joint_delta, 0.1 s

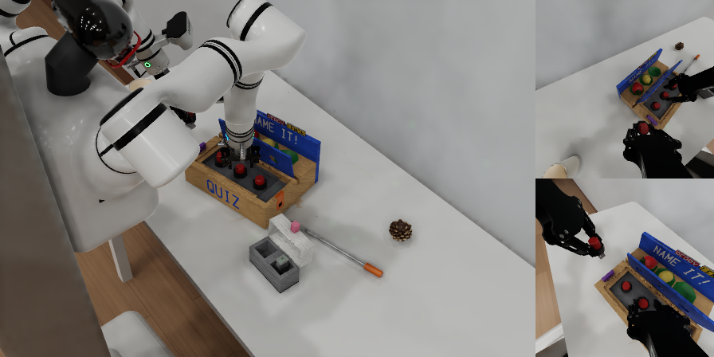R joints 104 97 -20 83 48 -9 -90, 352 42 94, 25 35 -90, 82 -58 0, 43. L joints -55 -50 163 118 123 35 -227, 324 207 156, 30 -22 -93, -58 -82 0, 32. Camera -260 -773 1032, 46 55 -70, 76 -65 0

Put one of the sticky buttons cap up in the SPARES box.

R484515502484491496496501 L500500500500500500500468
